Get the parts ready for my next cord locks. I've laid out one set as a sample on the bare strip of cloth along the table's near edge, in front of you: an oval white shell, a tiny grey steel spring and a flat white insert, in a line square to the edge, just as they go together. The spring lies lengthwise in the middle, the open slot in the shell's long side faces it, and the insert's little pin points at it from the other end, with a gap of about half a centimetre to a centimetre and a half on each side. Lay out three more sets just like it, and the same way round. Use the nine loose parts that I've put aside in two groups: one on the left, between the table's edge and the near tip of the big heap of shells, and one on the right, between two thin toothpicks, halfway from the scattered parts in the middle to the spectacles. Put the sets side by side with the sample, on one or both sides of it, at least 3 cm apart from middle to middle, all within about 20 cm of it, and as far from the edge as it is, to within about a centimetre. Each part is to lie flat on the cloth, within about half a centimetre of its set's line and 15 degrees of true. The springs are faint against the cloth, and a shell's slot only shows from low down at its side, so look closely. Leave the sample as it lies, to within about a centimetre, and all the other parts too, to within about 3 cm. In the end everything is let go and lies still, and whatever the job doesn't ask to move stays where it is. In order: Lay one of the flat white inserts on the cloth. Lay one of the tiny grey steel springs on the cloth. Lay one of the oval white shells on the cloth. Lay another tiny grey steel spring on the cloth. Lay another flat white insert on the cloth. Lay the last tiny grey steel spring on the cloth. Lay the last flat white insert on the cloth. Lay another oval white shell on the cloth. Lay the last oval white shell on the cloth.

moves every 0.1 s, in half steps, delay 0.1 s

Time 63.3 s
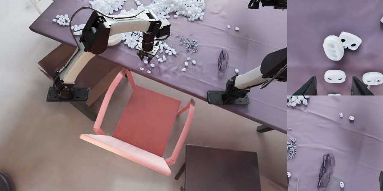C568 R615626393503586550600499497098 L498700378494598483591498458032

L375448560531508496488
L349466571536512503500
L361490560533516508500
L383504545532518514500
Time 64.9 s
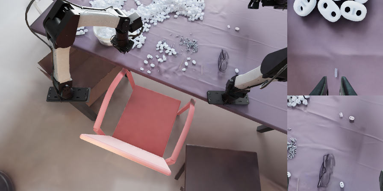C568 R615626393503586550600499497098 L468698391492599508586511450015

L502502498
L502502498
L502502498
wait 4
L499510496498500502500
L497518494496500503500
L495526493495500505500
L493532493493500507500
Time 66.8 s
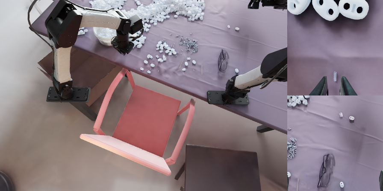C568 R615626393503586550600499497098 L467701391490599507585513449015

L496512497
hold
hold
L500504500500500500495
L500504500500500500495
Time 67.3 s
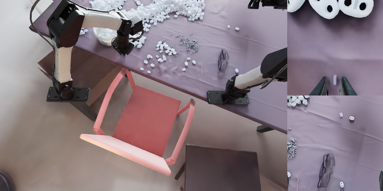C568 R615626393503586550600499497098 L467703390488599506585513448014

L498504500498500502495
L498504500500500502495
L500504502500500500495
L498502502
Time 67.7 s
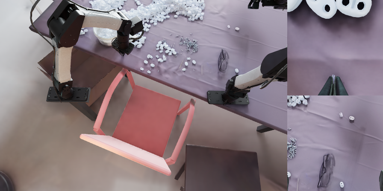C568 R615626393503586550600499497098 L467703390489599506585513448002

L496502501
L498502502
L501484504504500497500
L507464509507500491500
L517448506512498487500
L528430504515498482500
L565420480511496477500
L603414455507494475500
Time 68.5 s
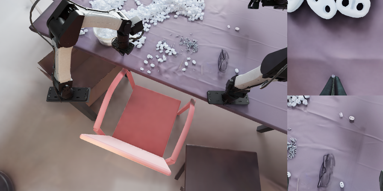C568 R615626393503586550600499497098 L468702390489599506585513449001

L642434432502490472500
L660460418496484471500
L630500420487480480500
L596522428481476487500
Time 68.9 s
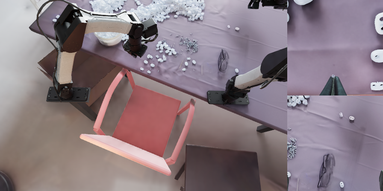C568 R615626393503586550600499497098 L488696379498600509586506449001

L554520457483478490500
L533510480489480490500
L522498489493488491500
L519494492495492491500
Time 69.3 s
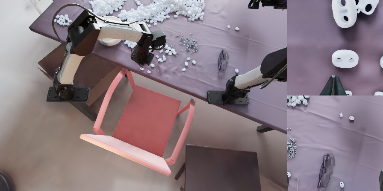C568 R615626393503586550600499497098 L493703372496600501590505456001

L519494494495494491500
L519494494495496491500
L519494494495496491500
L519494494495498491500
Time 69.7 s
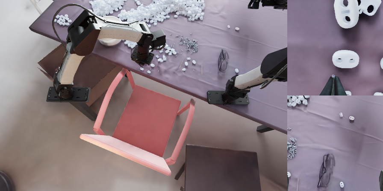C568 R615626393503586550600499497098 L493703372496600501590504457001

L519494494495498491500
L519494494495498491500
L519494494495498491500
L513494496497498496500
L506494497
L504494499
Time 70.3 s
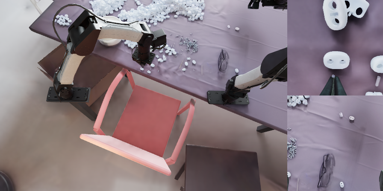C568 R615626393503586550600499497098 L495703372499600499591501458001

L500494500
L500494502
L498496502
L500494502
L500496502
L502496502
L500496502
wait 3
R486506498498500500460 L500496500500500498522
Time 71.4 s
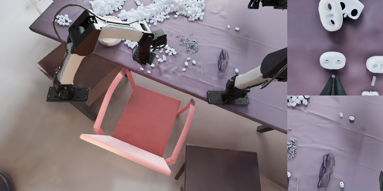C568 R615626393503586550600499497098 L496703372500600499591500459001

R474512495496502499460 L500498500500500500522
R445526489492506501460 L500498500500500500513
R424538482490510501477
R400548475488516500489 L506478503503500494500
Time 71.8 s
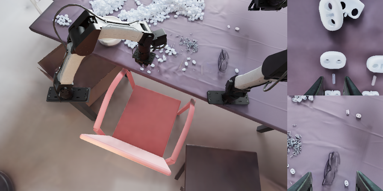C568 R607629393500588547600500500042 L496703372499600499591500459022

R391554473486522500500 L510460503506500489500
R379562472484528500500 L509442505508500485500
R372568473484532498500 L509426507509500481500
R366578476482534498500 L478424511510498483500
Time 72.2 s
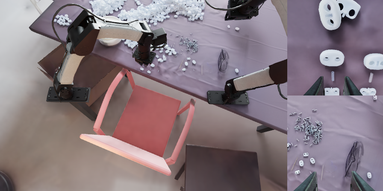C568 R584637388499592539600500503037 L497700372502600500591498459022

R364580478482536498500 L448432515512494489500
R369576481484536498500 L402430523513490492500
R373570483488534500500 L372420537519484490500
R386554489492530503500 L342406552523480491500
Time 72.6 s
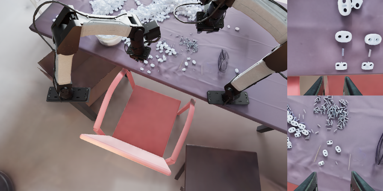C568 R559651382504597526600497496037 L489689372508600504592494461022

R394538492493526505500 L330398552525482491500
R420522497497522506500 L318406550525484497500
R438516498497518506500 L310416545522486503500
R464506501499512506500 L319428542519488507500
